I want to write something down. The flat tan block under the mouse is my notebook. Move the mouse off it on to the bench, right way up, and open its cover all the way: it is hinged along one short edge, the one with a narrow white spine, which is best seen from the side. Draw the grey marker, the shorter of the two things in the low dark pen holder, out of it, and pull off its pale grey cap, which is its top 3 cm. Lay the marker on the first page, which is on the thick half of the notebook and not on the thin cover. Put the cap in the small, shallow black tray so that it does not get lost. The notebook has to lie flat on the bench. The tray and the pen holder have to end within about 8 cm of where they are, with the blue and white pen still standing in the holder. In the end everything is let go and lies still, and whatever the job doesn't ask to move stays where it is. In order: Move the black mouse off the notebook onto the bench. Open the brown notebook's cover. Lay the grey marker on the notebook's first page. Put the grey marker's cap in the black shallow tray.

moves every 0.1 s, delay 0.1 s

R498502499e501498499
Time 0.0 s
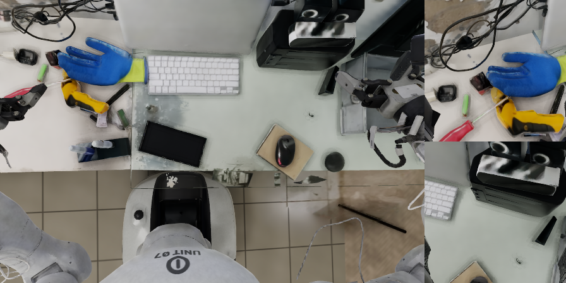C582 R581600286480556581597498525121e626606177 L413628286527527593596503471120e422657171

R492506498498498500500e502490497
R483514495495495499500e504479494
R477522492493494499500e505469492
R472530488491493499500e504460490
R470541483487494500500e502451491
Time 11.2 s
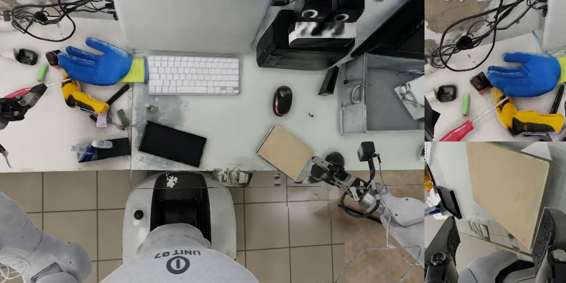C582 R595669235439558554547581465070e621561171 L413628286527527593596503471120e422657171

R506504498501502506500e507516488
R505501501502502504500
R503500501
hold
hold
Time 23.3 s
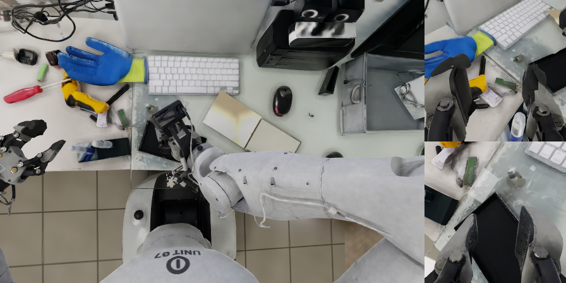C582 R482656261441561552577525558036e566553229 L430634255570518569570497429045e407645140

R479506484511486504500 L505506488500510499500
R479505485511486504500 L505507489500509499500
R479504486512486504500 L506508489498510500500
R479504487512487505500 L505507490498510499500e455453501
R479505486512487505500e486521510 L504507490499510499500e458453507
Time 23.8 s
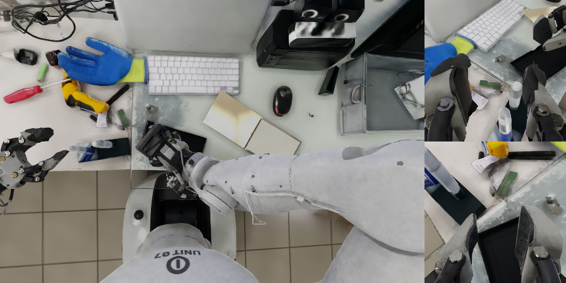C582 R471657253423544547558515580036e558559234 L432634250581514557558497419045e388630136

R488505491506492502500e494515506 L503508493498506500500
R490505493505493502500 L502506495498505500500
R487502493508492503500 L502502495500505499500
R487503491507492503500 L502503495500506500500e482476511
R493503495504495501500 L502504496499504500500e485478509
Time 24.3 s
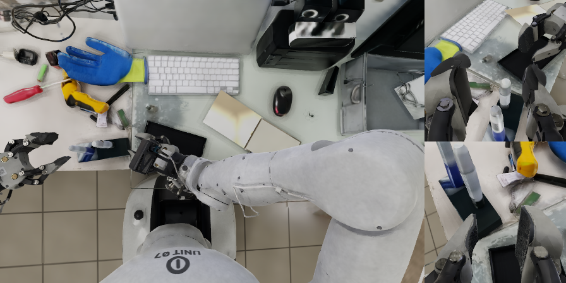C582 R463657249414533539543505590036e553566236 L434635247587513548549496413045e376616139

R494502497503496501500 L501504497499503500500
R493501496504496502500 L501503497500503500500
R493502495504496502500 L501501498500503500500e491486508
R494503495503496501500 L501500499500503499500e489482510
R494502496503496501500 L501503498
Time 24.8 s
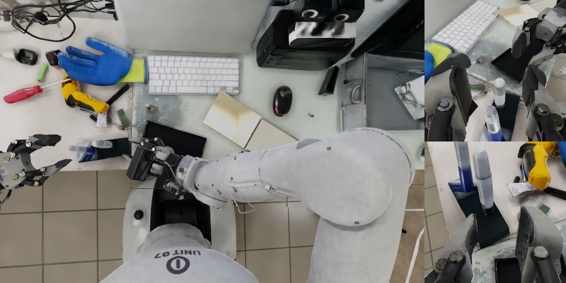C582 R459658247410528534535500594036e549568237 L434636246590512543543496410045e371609143

R494501496503496501500 L500503498499502500500
R495502497503497501500 L501502498e492485509
R498502498e502506502 Le493485508
R500502499e504504502 L500503499
hold
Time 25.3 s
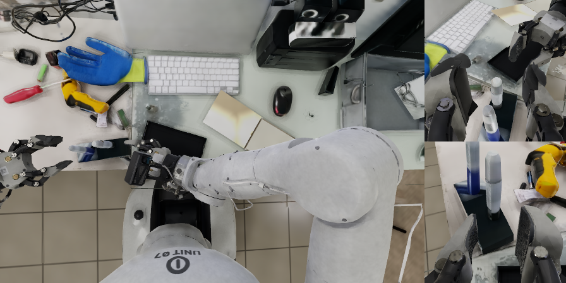C582 R457658245408525531531495595036e548570238 L435636245591512540541495409045e368603146

hold
hold
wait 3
R488509503499500498500 L506502503
R477517506499500497500 L511503506500501499500
R476516505499499498500 L512502505e491486517
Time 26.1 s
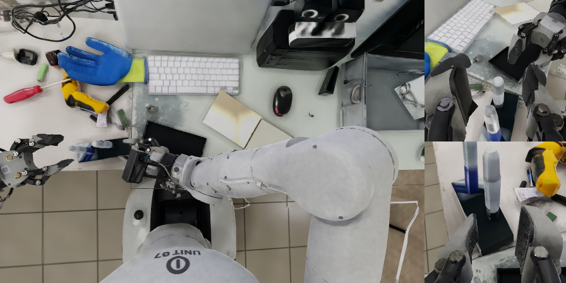C582 R455661246409527531531496595036e547572238 L436637246591512541541495409045e368602147

R481514504499499498500e495517503 L511503505e491483518
R484513504499500497500e499516503 L511505503
R485511504 L511504503
R487508503 L509502503
R490507501500500499500 L507501502
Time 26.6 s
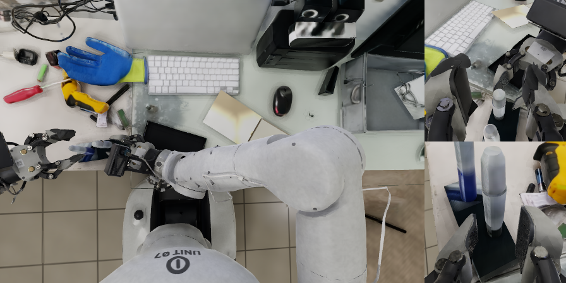C582 R446667249410531530530496595036e543579239 L441639249591512540541495409045e365597155

R492506501 L506500502e496489512
R493505501e504510502 L505500502e496488512
R494505501500500499500e507511503 L505502500500501499500
R495504502 L504501501
R495503502499501499500 L504502501
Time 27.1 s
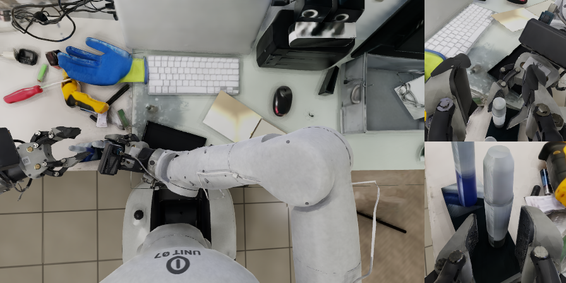C582 R442670249410532530530495595036e542583239 L443639250591510540540495409045e363594160

R496504501 L503500502
R497502500
Re504504501
Re504503501
hold
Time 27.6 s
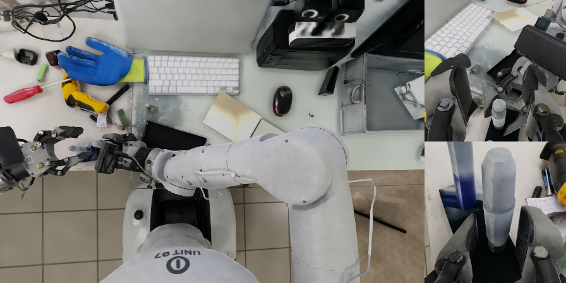C582 R441671250411533530531496595036e542584239 L444640250591511539540495409045e363593161

hold
hold
R500500500500500500465
R500500500500500500465
R500500500500500500477
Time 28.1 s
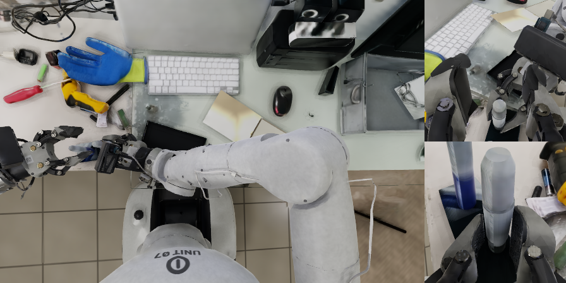C582 R441671250411533530531496595022e543584240 L444639250591510539540494409045e363593161

R500500500500500500481
R500500500500500500481
R500500500500500500481
R499496500
R499492500
R498481500
R496473501
R495469501e513483499
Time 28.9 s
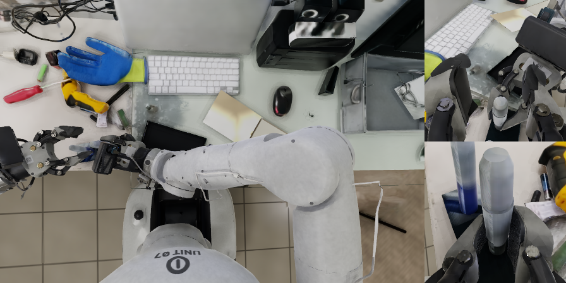C582 R440667250411534530531496595020e544582239 L444639250591510540540494409045e363593161

R496469501e514484499
R497476500
R498484500
R500494500
R500497501
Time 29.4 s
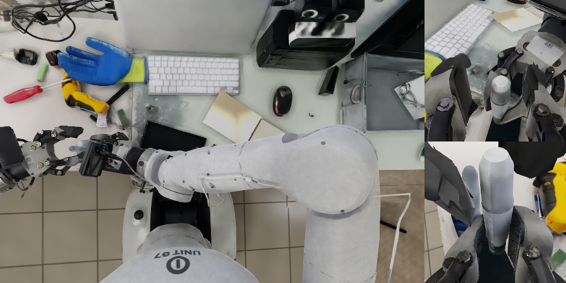C582 R439656250411533530531496595020e547575239 L444639250591510540540494409045e363593161

hold
hold
L500500499500499500460
L499500498500499500460
L499500498500500500468
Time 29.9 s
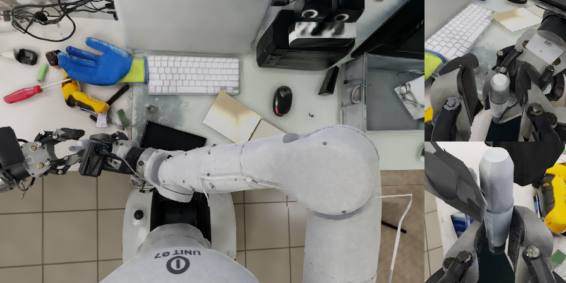C582 R439656250411533530531496595020e547575239 L444639250591510540541494409026e363593161

L499500499500500500481
L499498500500500500481
L499496500500500500481
L498489500
L497482500
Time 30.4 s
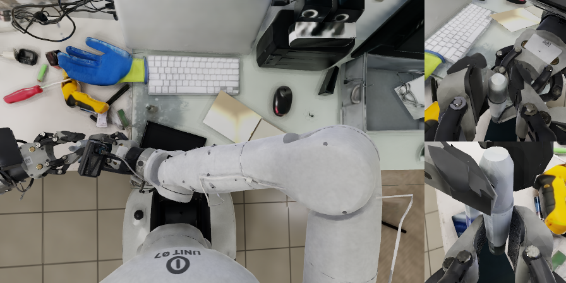C582 R438655250410533530531496595020e547575239 L444639250591511539540494409020e363594159

R502503501 L497476500
R504506501 L497472501
R502503500 L498485500
L499495500e500496498
Le499496500
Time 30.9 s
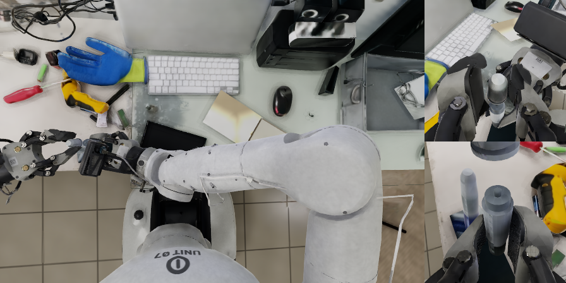C582 R439656250411533531531496595020e548575239 L443630250591510540541494409020e365596154

hold
hold
hold
R507497497499500497490 L503502500499500503490
R515495495499500495490 L506504500498500505490
R525491495498500492490 L511505500497500508490
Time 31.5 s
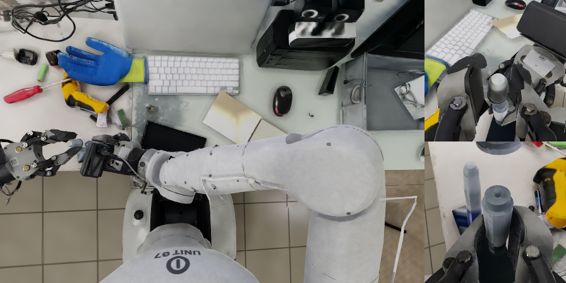C582 R441656249412536530531496595020e549573238 L443631250591513540541494409020e364595154

R533492495497500490490 L514507500497501510490
R534491495497500490490 L515507500497501510490
R534495499498500490490e526476490 L515509499496501510490
R536500501497500490490e526480490 L515508499496501510490
R538501503497500490490 L516508500496501510490
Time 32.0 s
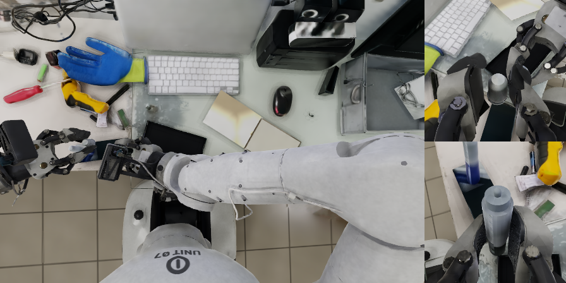C582 R457655246420553527530497595020e559560234 L450635250587531538542495409020e364592158

R523500503499500494490 L510505500498501506490
R523500504499500493490 L510505499498501506490
R531503501497500491490 L511509500496500509490
R538503504497501489490e522485487 L515509499496502511490
R523501503499501493490e515493492 L510504500498502506490
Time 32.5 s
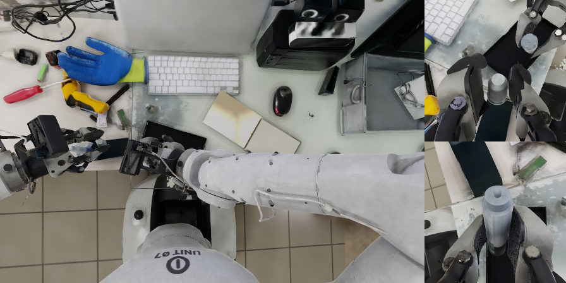C582 R472656246429566524530498595020e566552229 L455639251581546535542496409020e363589164

R522500503499500494490 L510504500498501506490
R530503501497500491490 L511509501497500509490
R538503504497501489490 L515510499496501511490
R523500504499500494490 L509505500498501506490
R523501504499500494490e513495492 L509505500498502506490
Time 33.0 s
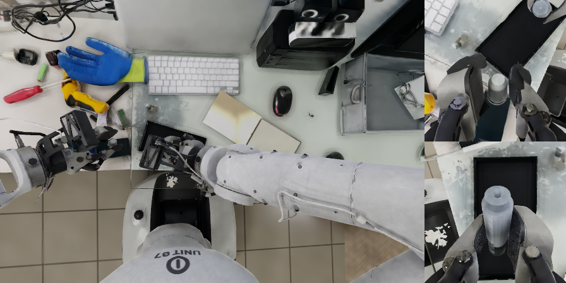C582 R486658247440577521530498595020e573547223 L460643251574559532542496409020e363584175

R531503502497500491490e515495490 L510509501497501509490
R537503503496501490490 L514511500496501511490
R522500503498501494490 L509506499498501507490
R523501503499500493490 L509506500498501507490
R531503502497500491490 L510510501497500509490
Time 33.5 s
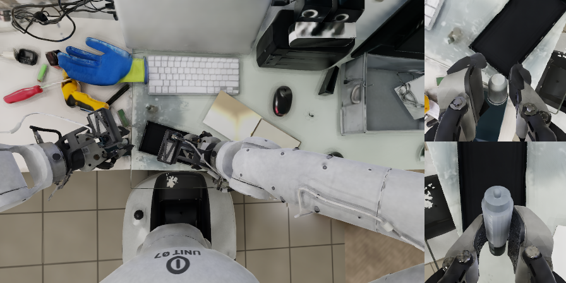C582 R500660247451585516530499595020e578544219 L465647251565571528542497409020e365578187

R538504504497501489490 L513511500496502511490
R523501505499501494490e509498494 L508507500498501506490
R523501504499500494490e511500494 L508507502498501506490
R531502502497500491490 L509511501497500509490
R538503503497500489490 L512512501496501511490
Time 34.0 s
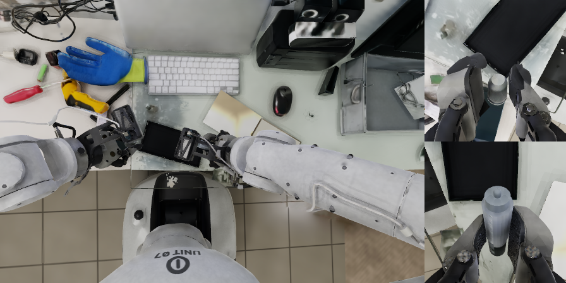C582 R514662247464593511530500596020e580542216 L469652251554581523542498409020e371572200

R523501505499500493490 L507507500497501507490
R523501504499501493490 L507507501498501507490
R531502502497500491490e507500496 L509511501497500509490
R538503503497500489490e508501496 L513513500496501510490
R522502504499501494490 L508508501498501506490
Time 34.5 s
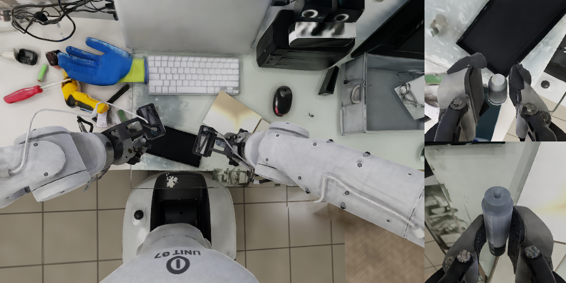C582 R530664247480598506530500596020e582540213 L474657251541590517542499409020e381567214

R522502503498501494490 L507508501498501507490
R531502503497500491490 L508511501496500509490
R539503504497500489490 L513513501496501510490
R524501503499500493490 L508508502498501506490
R524502503498501493490e504503501 L507508501498501507490
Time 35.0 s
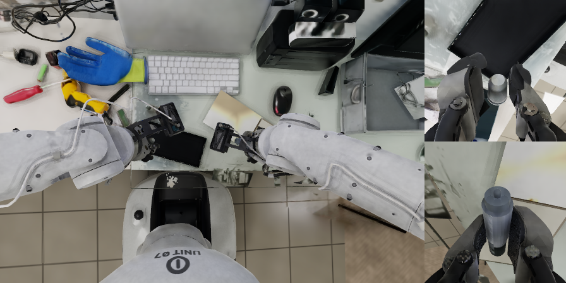C582 R544666248493600501530501595020e582540213 L478662251528595512541500409020e394564225

R531503502497500490490e504504502 L507512501496500509490
R537506502496500489490 L511514500496501510490
R522504501498500494490 L507509501498500506490
R521509502499501495490 L508511501499500504490
R523513501498500495490 L508516501499500504490
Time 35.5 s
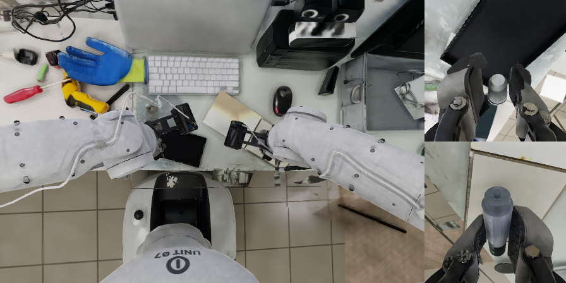C582 R557668248507600497531500595020e583542214 L481667252515599507540500408020e405565232

R525515500498500494490 L509517499498500503490
R518510500498500496490 L506513500498500502490
R512510501e506509505 L504513500
R508511501 L503513500
R506511500 L502513500
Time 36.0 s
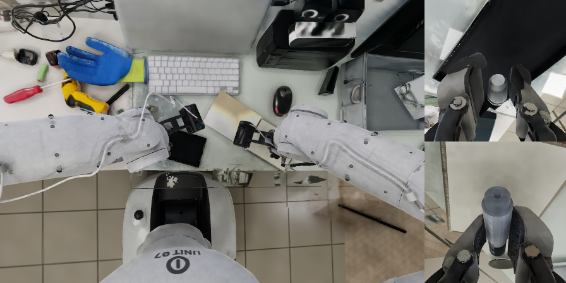C582 R566674249513599495531501595020e583545217 L485674252511599505540500408020e412568236

R505509500 L502510500
R505508501 L502508500
R504507501 L502508500e509498502
R504506501 L502508500e510497502
R504506501 L500507501
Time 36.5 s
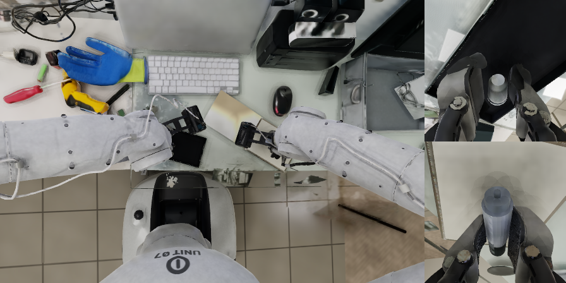C582 R568678248513599494531501595020e584548219 L486678252512599505540500408020e415570237

R504505501 L501506501
R503503501 L501504500
R502501501 L500502500
hold
hold
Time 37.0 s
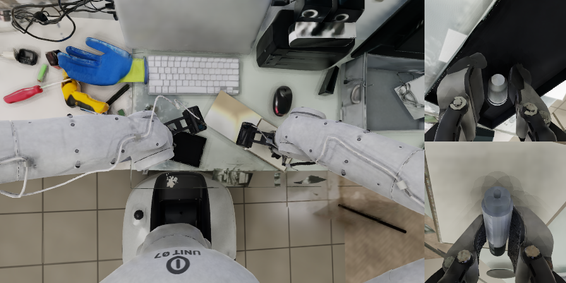C582 R569679249513599494531501595020e585549220 L486680252511599505540500408020e417570238

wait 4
R500500500500500500525 L500500500500500500517
R500500500500500500525 L500500500500500500517
R500500500500500500521 L500500500500500500514
R500500500500500500505
hold
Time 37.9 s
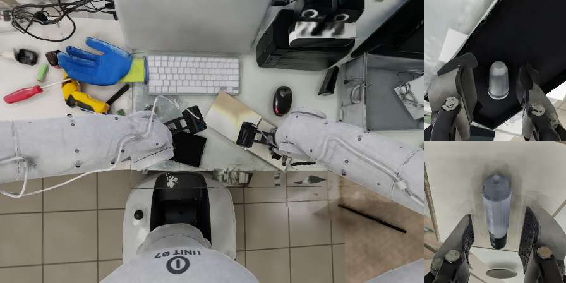C582 R569679249513599494531501595043e585549220 L486680252511599505540500408035e417570238

hold
hold
R500493500 L500493500
R500486500 L500486500
R499470500503500506500 L501469500
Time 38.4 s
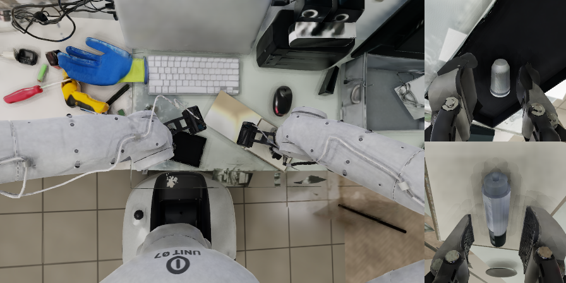C582 R569678249513599494531501595044e586548217 L486679252511599505540500408035e416569237

R498457500505500513500 L501456501
R499453502506501516500 L502452502
R499455504507501516500e542495443 L502455502
R500473503505501510500e528501464 L502473502
R499490502502501504500 L501489502
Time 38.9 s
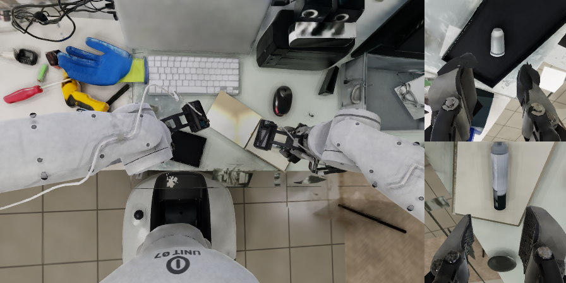C582 R568659249492600502531501595044e599541199 L486660252511599505540500408035e412560233

hold
hold
hold
hold
hold
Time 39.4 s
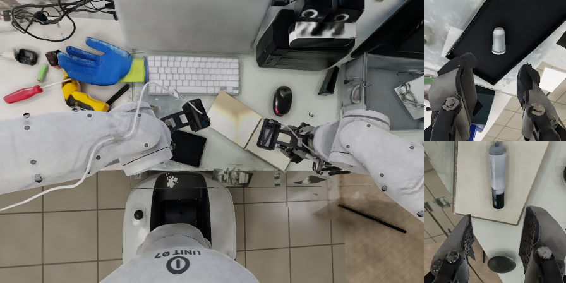C582 R568658249490599502531501595044e601542196 L486659252511599505540500408035e412559232

hold
hold
hold
hold
hold
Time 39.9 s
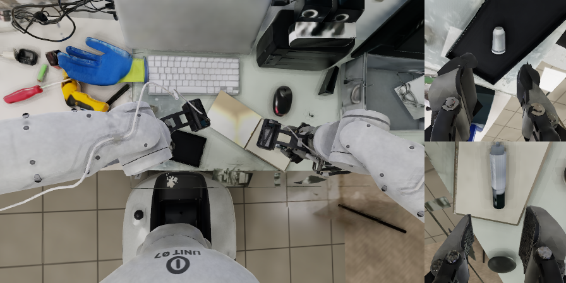C582 R568658249490599502531501595044e601542196 L486659252511599505540500408035e412559232

hold
hold
hold
hold
hold
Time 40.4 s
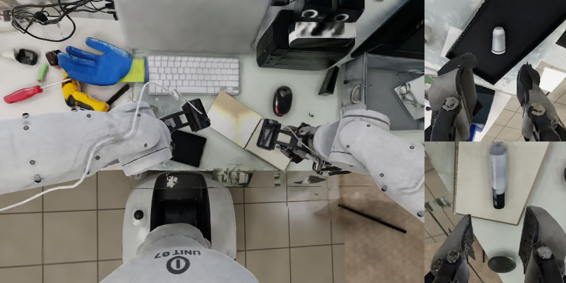C582 R568658249490599502531501595044e601542196 L486659252511599505540500408035e412559232

done
